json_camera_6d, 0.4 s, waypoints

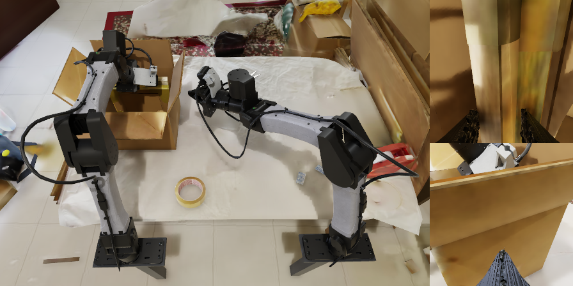R -72 -154 822, -87 -25 43, 46 -74 49, 0. L -282 -219 924, 0 -4 100, -1 100 4, 32. Camera 844, -1 -55 -84
{"right": {"position": [-0.072, -0.154, 0.822], "rotation": [-0.197, -0.623, -0.757, 0.460, -0.741, 0.490], "gripper": 0.000}, "left": {"position": [-0.282, -0.219, 0.924], "rotation": [1.000, 0.011, -0.002, -0.010, 0.999, 0.043], "gripper": 0.032}}

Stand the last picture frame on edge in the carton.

{"right": {"position": [-0.073, -0.154, 0.822], "rotation": [-0.197, -0.622, -0.758, 0.461, -0.741, 0.488], "gripper": 0.000}, "left": {"position": [-0.281, -0.221, 0.955], "rotation": [1.000, -0.006, -0.012, 0.007, 0.998, 0.066], "gripper": 0.032}}
